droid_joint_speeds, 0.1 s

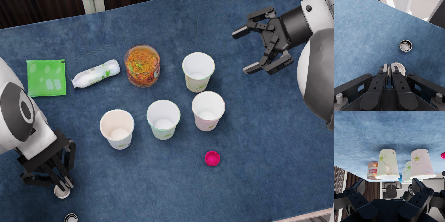R joints -11 35 -14 -107 60 95 -12, 558 -282 110, 1 87 -50, -100 1 0, 84. L joints 8 16 -15 -139 -17 130 112, 368 144 41, -43 -25 -87, -50 87 0, 5. Camera 22 -1 1038, 42 -9 -90, -21 -98 0

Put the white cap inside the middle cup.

[0.00, 0.00, 0.00, 0.00, 0.00, 0.00, 0.00, 0.00, -0.08, -0.39, -0.15, 0.06, -0.18, -0.25, -0.16, 0.99]
